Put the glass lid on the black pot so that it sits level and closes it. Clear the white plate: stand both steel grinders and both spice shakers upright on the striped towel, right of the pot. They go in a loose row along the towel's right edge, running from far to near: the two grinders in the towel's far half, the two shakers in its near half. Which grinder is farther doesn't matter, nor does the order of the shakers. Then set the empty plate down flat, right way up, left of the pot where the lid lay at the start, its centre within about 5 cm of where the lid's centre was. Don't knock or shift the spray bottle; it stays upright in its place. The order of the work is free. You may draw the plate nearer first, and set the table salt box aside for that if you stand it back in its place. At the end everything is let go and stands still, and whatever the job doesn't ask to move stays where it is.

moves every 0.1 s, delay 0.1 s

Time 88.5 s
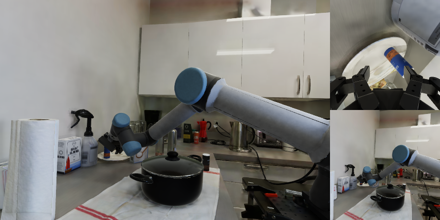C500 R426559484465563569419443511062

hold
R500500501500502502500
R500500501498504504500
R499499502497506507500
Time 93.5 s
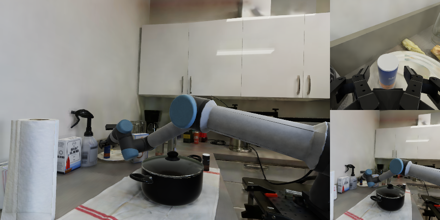C500 R413560500448553567579500561062

R497507507
R498507506
R498506506
R498505506
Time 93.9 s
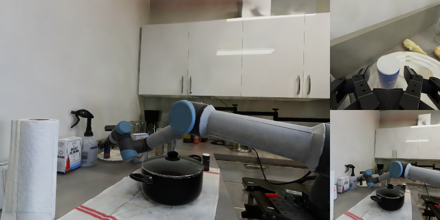C500 R411562502448553567579500561062

R499503504
R501502502
R502502501
R501502501
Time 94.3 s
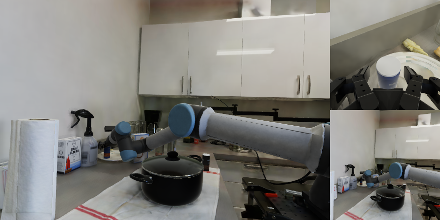C500 R411563503448553567579500561062

R500499502500500500460
R500499501500500500460
R501501500500500500460
R500500500500500500460
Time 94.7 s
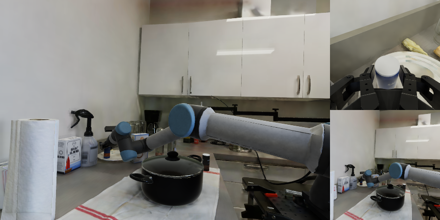C500 R411563503448553567579500561040

R500499500500500500464
R500500500500500500464
R500500500500500500464
hold
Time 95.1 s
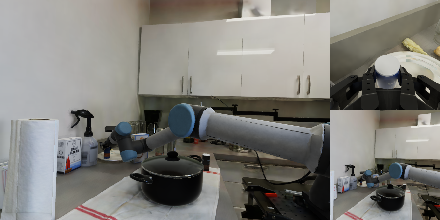C500 R411563503448553567579500561035

hold
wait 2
R500494500
R500488500
R500482500
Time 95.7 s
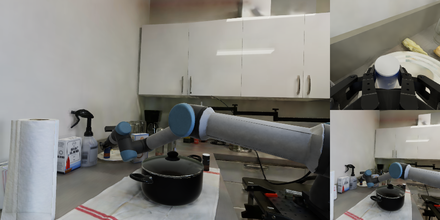C500 R411562503448553567579500561035

R500484500
R500490500
R500495500
R499496500
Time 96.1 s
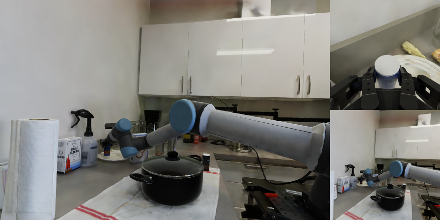C500 R411559503448553567579500561035

R499496500
R499496500
R500498500
hold
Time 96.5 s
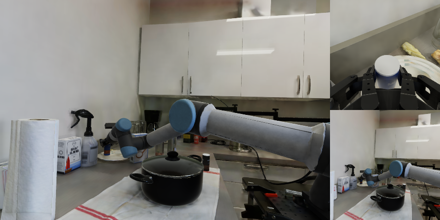C500 R411558503448553567579500561035

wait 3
R500497499
R502494494499499499490
R505488487499498499490
R508483478498496498490
R512478471498495498490
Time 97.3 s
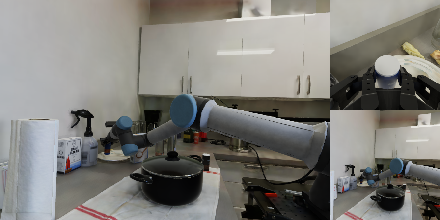C500 R413556501448554566578500562035

R517475464497494497490
R523473457497494497490
R529472451497494497490
R534473447497494497490
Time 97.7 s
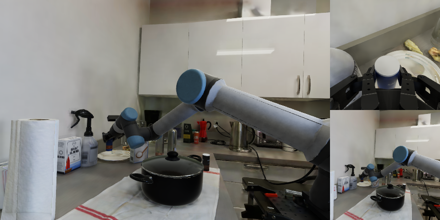C500 R420547488446559560574499567035

R537475446497494497490
R538479447497494498490
R537483450498494498490
R534487456498495498490
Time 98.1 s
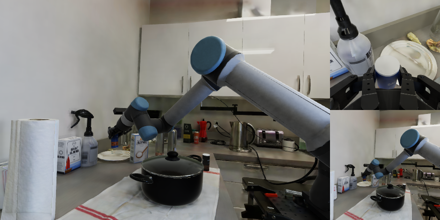C500 R433538469444563554569500572035

R527490465498496498490
R517494478
R507498489
R501500496
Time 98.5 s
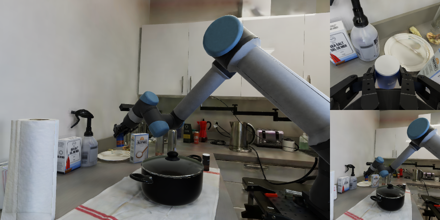C500 R442534458443565550566500575035

R499501498
R499501498
R499501498
hold
hold
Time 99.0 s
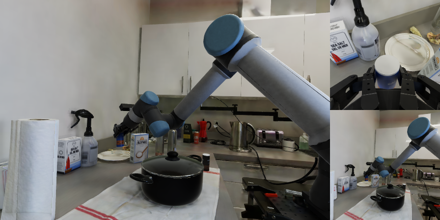C500 R442534458442565550566500575035

R506502503
R521505511500497500490
R544508521500494499490
R566510527500490499490
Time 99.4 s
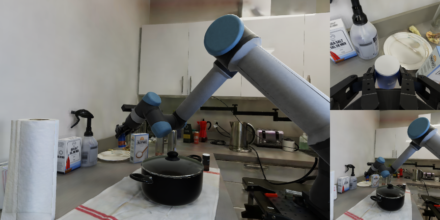C500 R446535459442565549564500577035

R583508526501489500490
R594505520502487502490
R597501510504487503490
R594496499505487504490
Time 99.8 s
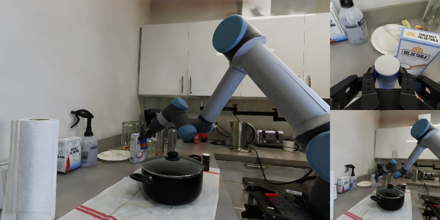C500 R476538467435564541552499585035

R584492490506489505490
R571489485506491505490
R553490485505493505490
R533493489504496503490
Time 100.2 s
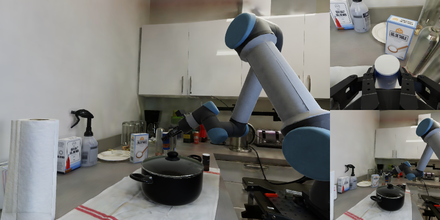C500 R505536463426557535540496592035

R515496496
R504498500
R501499502
hold
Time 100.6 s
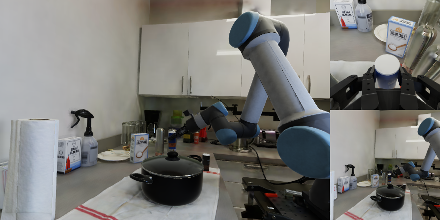C500 R511535461424555535538494592035

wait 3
R508508507499501500490
R529530522498502501490
R555555537497504502490
R574570542496506503490
R573565533497507503490
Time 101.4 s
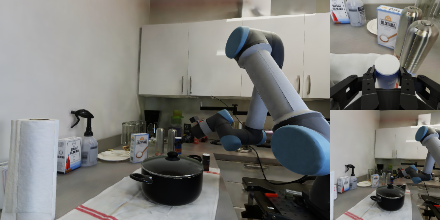C500 R523546470424554536541496591035

R554546519497505503490
R526523506499502502490
R507508500
R500503498
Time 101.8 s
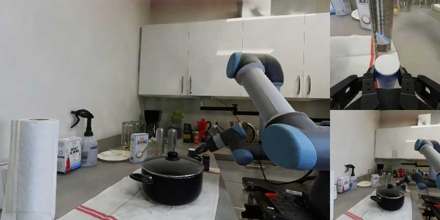C500 R540560477425553539546500589035

R500503498
R500503498
R500502499
R499501499
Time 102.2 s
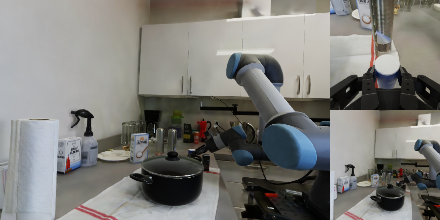C500 R540561477424553539546500589035

R499503499
R500506500
R500507500
R500507501
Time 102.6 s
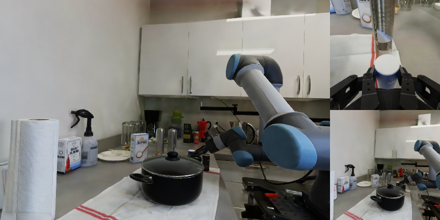C500 R540562476424553539546500589035

R500505500
R500504500
R501505499498501499526
R500500500500500500526
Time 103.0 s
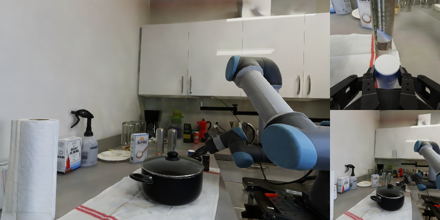C500 R540562477424552539545499589035

R500500500500500500526
R500494500501500500519
R500498500500500500507
hold
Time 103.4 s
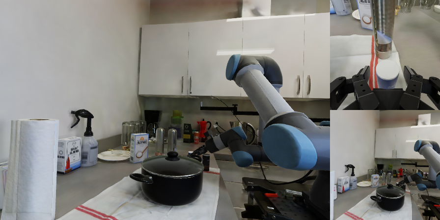C500 R540561476424552539546499589061

hold
hold
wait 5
R501494500
R501488499
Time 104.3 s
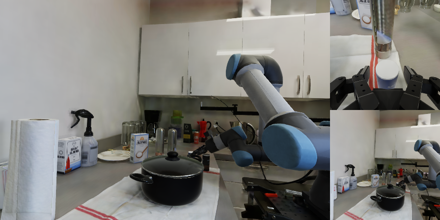C500 R540561477424552539546499589062

R502483499
R502483499
R503483499
R503486499
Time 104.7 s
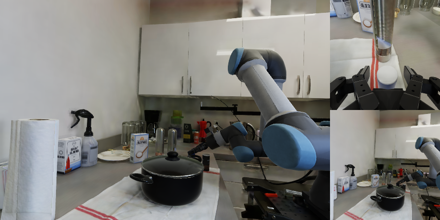C500 R540556476424552539546499589062

R503486499500500500468
R503486499500500500468
R502490500500500500471
R501496500501500500486
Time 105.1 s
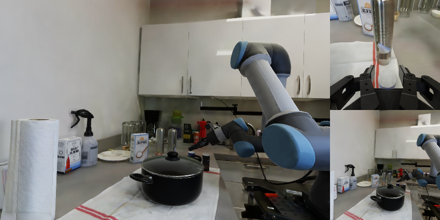C500 R541551476424552539546499589037

hold
hold
hold
hold
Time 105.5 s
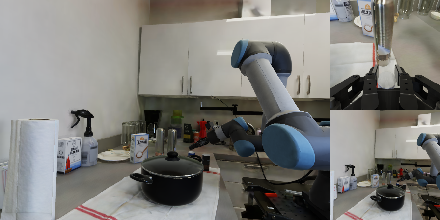C500 R541550476424552540546498589030

R499501500499500500500
R494500499497501500500
R487500498493503500500
R478498496491505500500
R471496495488507500500
R464493492487508500500
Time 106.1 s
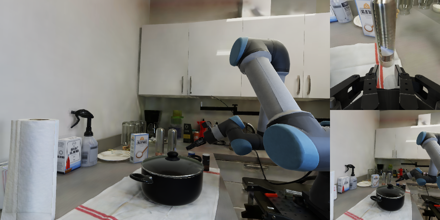C500 R536550475426556538549507587030

R460490490486509500500
R456488487486511500500
R454485484486512500500
R452482481486514501500
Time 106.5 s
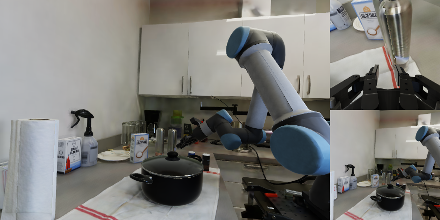C500 R522548471431563536560522577030

R452479478487514501500
R453477476487514502500
R456476474489514502500
R459475473490514503500
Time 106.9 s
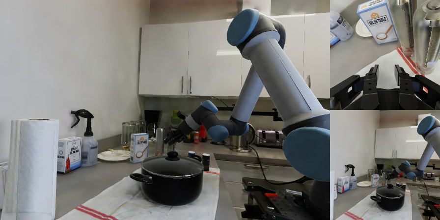C500 R505542462436568536571535561030

R463475473492513503500
R468476475493511503500
R475479479495509502500
R481483484497507502500
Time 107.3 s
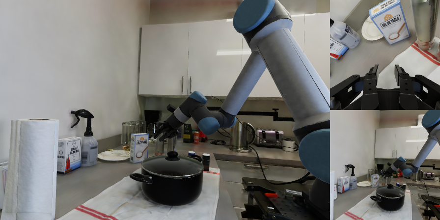C500 R493534453440570538579543545030

R488488490498504502500
R494493495
R498495499
R499496500
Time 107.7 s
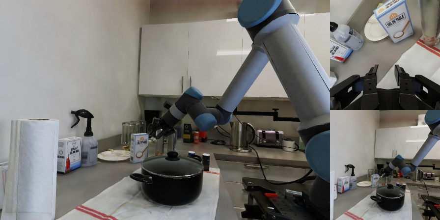C500 R489531450441570539580545540030

R499496500
R499496500
R499496500
R499498500
hold
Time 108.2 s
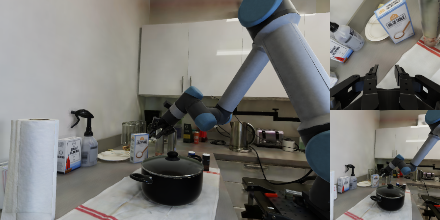C500 R489531450441570539580545540030

R498500501500501500500
R496502505499503500500
R491504509497506500500
R487508514496509500500
R482512518494511501500
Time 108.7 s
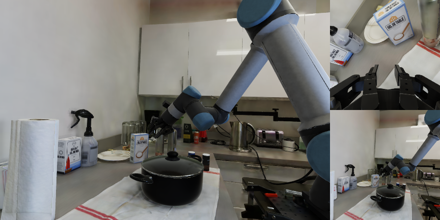C500 R487530452442570541581546535030

R479516522494514502500
R475518524492517502500
R472520525492519502500
R469522526492521503500
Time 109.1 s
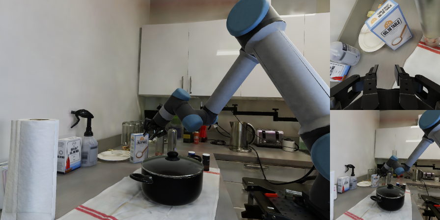C500 R479535460448572546585551516030

R466524526493523504500
R464526525493524505500
R463527523493525505500
R463529521494525506500
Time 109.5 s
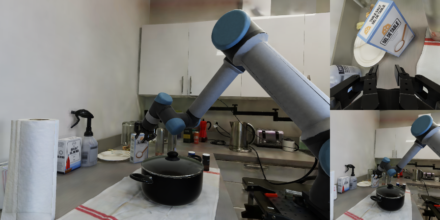C500 R466541469458574553582556487030

R463529518495526507500
R463530515497526508500
R464529512498526509500
R465529508499526509500
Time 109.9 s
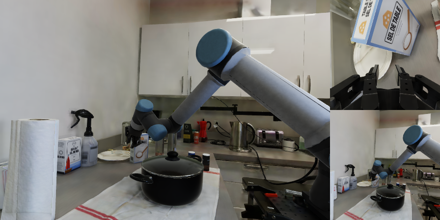C500 R452550476469573561567562460030

R467529505499525510500
R469528502500524510500
R472527500501522510500
R475525497502520510500
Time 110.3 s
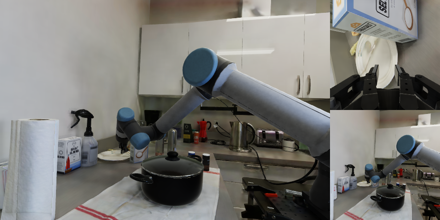C500 R440558478480570569543569442030

R478524495503518510500
R481522494503516509500
R484520493503514508500
R487518493503512507500
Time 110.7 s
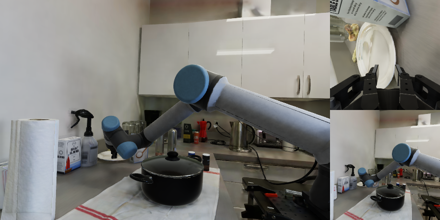C500 R432564477487565575520576438030

R490516493503510506500
R493513495502507504500
R496510497501504502500
R499508498
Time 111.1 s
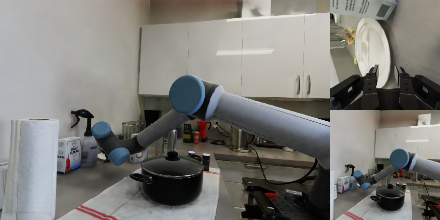C500 R428567475491561578507579439030

R501507499
R502507499
R502507499
R502507499
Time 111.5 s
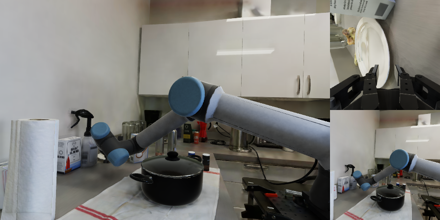C500 R428568475492561579506579439030

R501505500
R501503500
hold
hold
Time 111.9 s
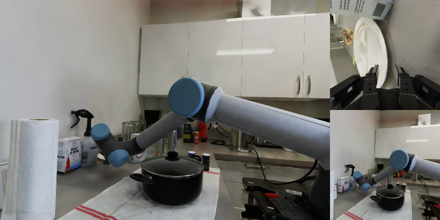C500 R428569475492561579506579439030

hold
hold
R499502506
R499505511
R499507515
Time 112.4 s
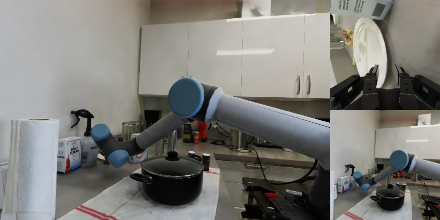C500 R428570475492561579506579439030

R500507514
R499504514
R499502514
R499501515
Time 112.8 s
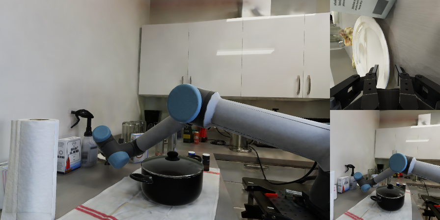C500 R428572480492561579506579439030

R499501515
R499501515
R499501515
R500502510
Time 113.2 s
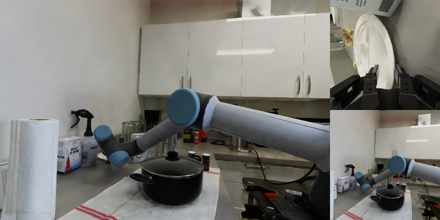C500 R427572485492561579506579439030

R500503506
R500503503
R500503503
R500502503
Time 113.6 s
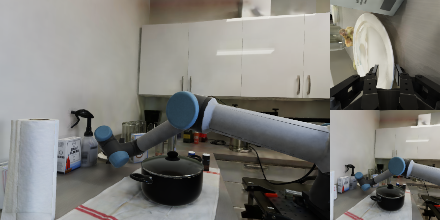C500 R427572487492561579506579439030

R501501502
R501501502499500500470
R501501502499500500470
R500499502500500500472
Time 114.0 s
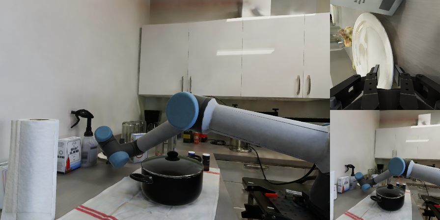C500 R427573487492562578507579439020

R500498501500500500487
R500499500500500500488
R500501500499500500489
R500499500500500500489
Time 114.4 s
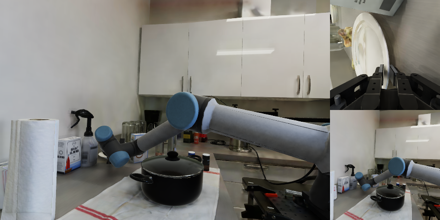C500 R427573487492562578507579439011

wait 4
R500493500
R500487500
R500482500503500501490
R499482500505500501490
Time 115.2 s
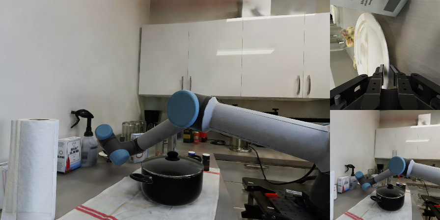C500 R427570487492561578506579439011

R500482500507500501490
R499482499507500500490
R499481499507500501490
R499481499507500501490
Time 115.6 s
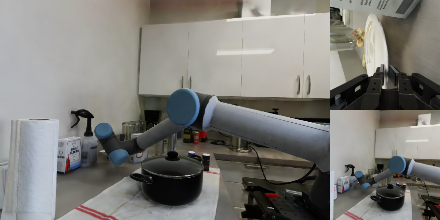C500 R427564488492555583506583445010

R500483499507500501490
R499482499507500501491
R499489499505500500491
R499496499
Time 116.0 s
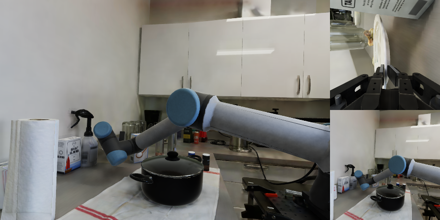C500 R427558488491548587504588452009

R500502499
R499503498
R499503498
R500502499
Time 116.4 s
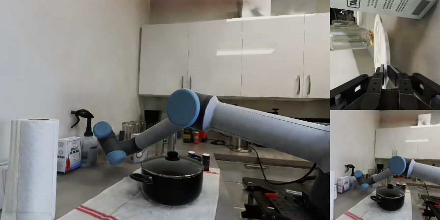C500 R427557488491547588505588453009

hold
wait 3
R501491502500499500491
R504465505500496500491
R510429507500492499491
